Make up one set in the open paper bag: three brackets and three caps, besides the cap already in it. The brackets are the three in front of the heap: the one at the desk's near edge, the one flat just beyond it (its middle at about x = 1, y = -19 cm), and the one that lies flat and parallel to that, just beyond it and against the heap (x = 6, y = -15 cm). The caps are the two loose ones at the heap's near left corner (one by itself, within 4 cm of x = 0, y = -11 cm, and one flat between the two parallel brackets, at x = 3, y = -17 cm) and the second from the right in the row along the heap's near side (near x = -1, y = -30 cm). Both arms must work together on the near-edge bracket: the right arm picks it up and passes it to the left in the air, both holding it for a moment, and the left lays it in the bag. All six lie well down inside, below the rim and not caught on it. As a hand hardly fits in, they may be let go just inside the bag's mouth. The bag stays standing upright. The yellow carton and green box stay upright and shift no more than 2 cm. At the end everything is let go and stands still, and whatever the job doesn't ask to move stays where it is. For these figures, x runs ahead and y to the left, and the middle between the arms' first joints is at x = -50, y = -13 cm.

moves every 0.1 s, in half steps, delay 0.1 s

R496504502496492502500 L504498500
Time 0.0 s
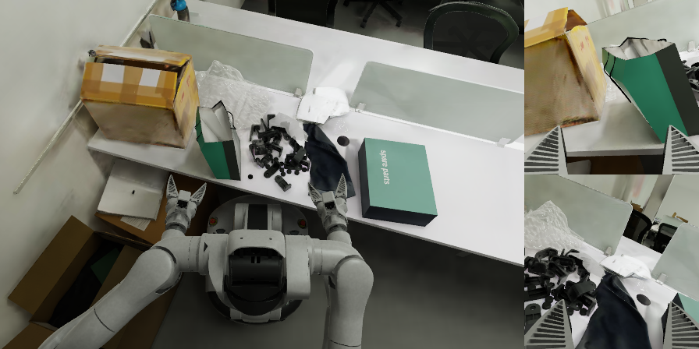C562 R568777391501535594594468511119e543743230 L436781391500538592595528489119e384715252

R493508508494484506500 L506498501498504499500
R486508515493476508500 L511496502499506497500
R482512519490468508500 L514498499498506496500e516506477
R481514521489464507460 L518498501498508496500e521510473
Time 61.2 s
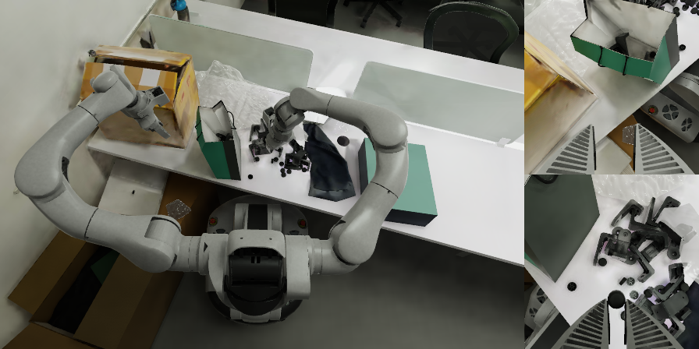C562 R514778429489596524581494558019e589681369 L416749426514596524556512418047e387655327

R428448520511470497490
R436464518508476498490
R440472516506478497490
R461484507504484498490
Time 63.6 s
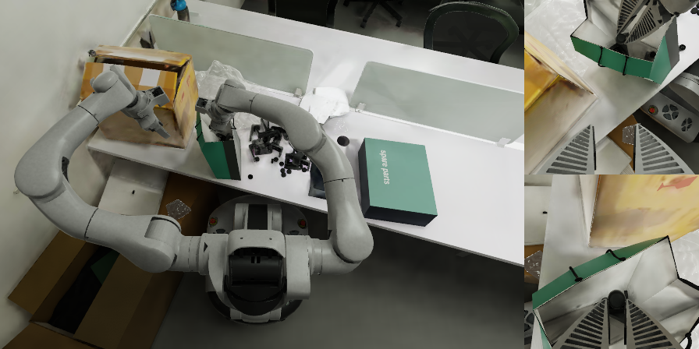C562 R457779452473591533531476592019e540689375 L416749426514596524556512418047e387655327

R499524509
R500520507
R500516507e495524501
R501514505e496524500
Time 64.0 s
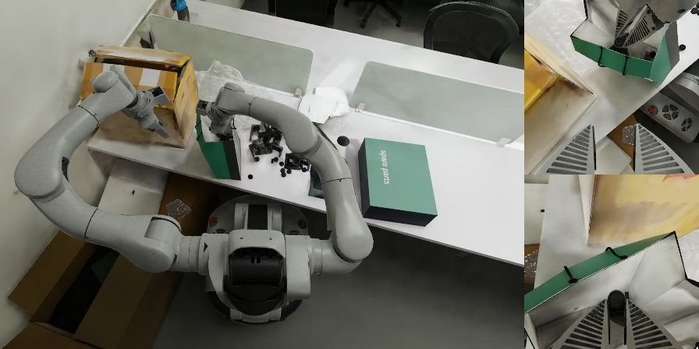C562 R456782453473590533531475592019e539693375 L416749426514596524556512418047e387655327

R504520500
R507518504
R502514504
R502510504
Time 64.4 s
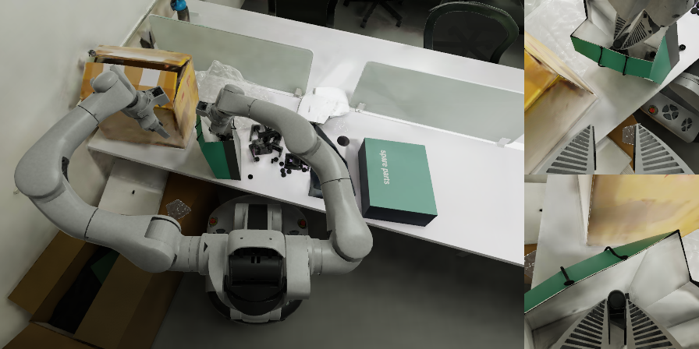C562 R456785454473591533531476592019e538696375 L416749426514596524556512418047e387655327

R503506502500500500514
R503502502500500500510
R503502502501500498509
R503502502
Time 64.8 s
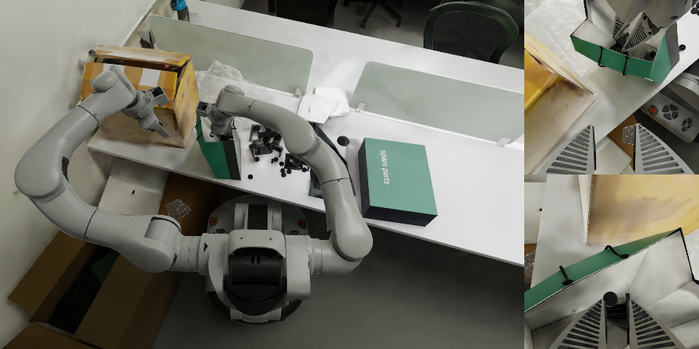C562 R455785453473591532531477592027e538696375 L416749426514596524556512418047e387655327

R505502503
R505500503
R503500502
hold
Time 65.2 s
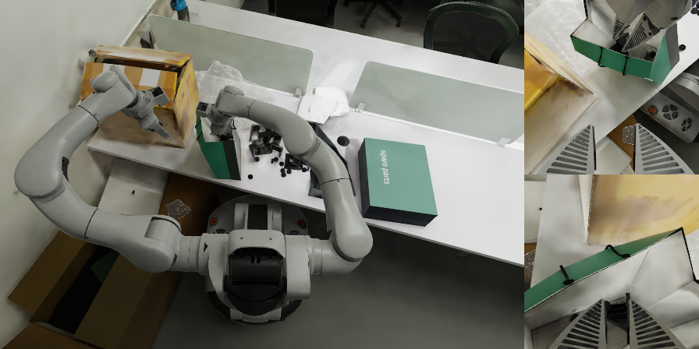C562 R456786454473591533531476592027e538697375 L416749426514596524556512418047e387655327

hold
hold
R503476490
R506450482
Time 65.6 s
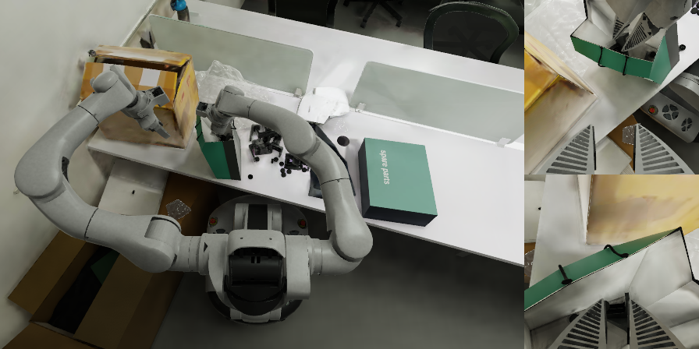C562 R457785453474591533531475592027e539694375 L416749426514596524556512418047e387655327

R510418471
R517402463
R540410456497496498500
R560424449495494497500e570440499
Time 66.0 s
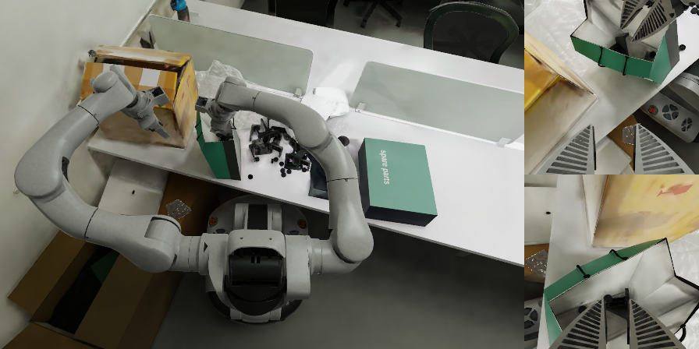C562 R460769446474591532529476593027e546684375 L416749426514596524556512418047e387655327

R564450449493494496500e573454498
R566472455493492496500
R562484457493492496500
R563494463493492496500
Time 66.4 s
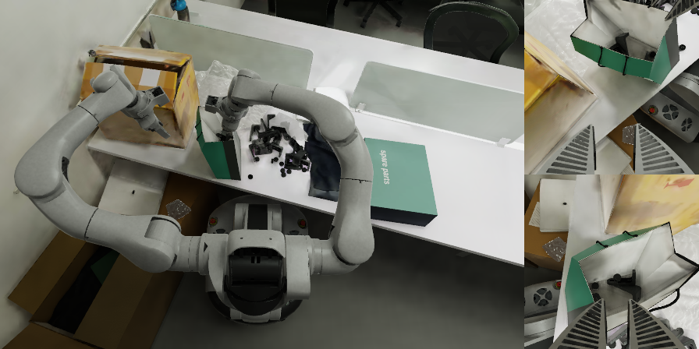C562 R472762436474593526523480595027e559676375 L416749426514596524556512418047e387655327

R563504463493492496500
R559508463493490496500
R547526467493490496500
R541542473493490496500e532498493
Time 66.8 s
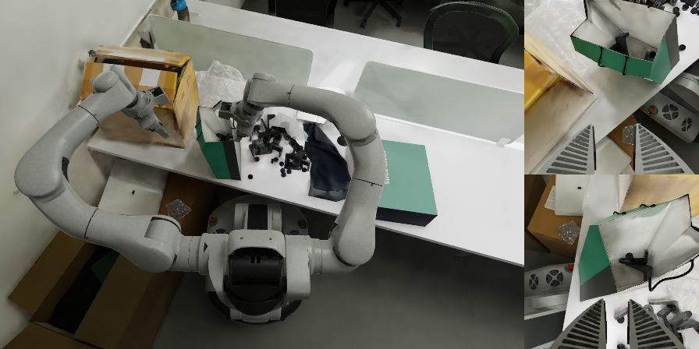C562 R485765429477595520517484597027e569674373 L416749426514596524556512418047e387655327

R538550471491488495500e528504496
R526550478493488496514
R518562481493490496514
R517568480492492498508
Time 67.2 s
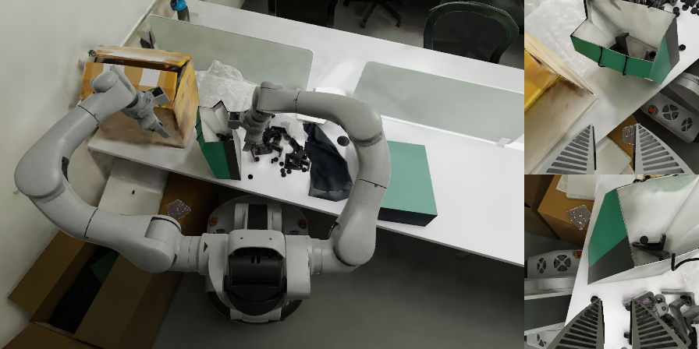C562 R492777425480597514509488599039e574676373 L416749426514596524556512418047e387655327

R514570480492490498500
R513572482493490496500
R510572483493492496500
R508572482492492498500e500554512
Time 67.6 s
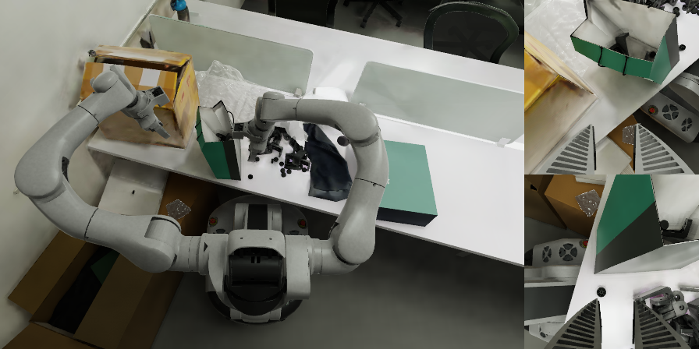C562 R496791422482598509503492600040e575683375 L416749426514596524556512418047e387655327

R509572484492490498500e501556510
R510568483492492498500
R504544489494496499500
R502534489496496500500
